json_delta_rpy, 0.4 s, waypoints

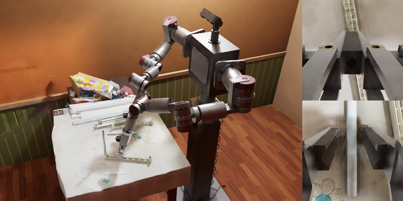R 485 -49 17, 37 -6 -93, -29 -95 -6, 31. L 572 166 38, 22 -16 -96, -59 -80 -1, 0. Camera 868 1472 1321, -28 -77 -56, -94 34 0

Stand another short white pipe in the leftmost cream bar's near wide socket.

{"right": {"position": {"x": -0.8, "y": -0.1, "z": 0.9}, "rotation": {"roll": -0.1, "pitch": 0.1, "yaw": -0.3}, "grip": 0.32}, "left": {"position": {"x": -0.1, "y": -0.1, "z": 0.0}}}
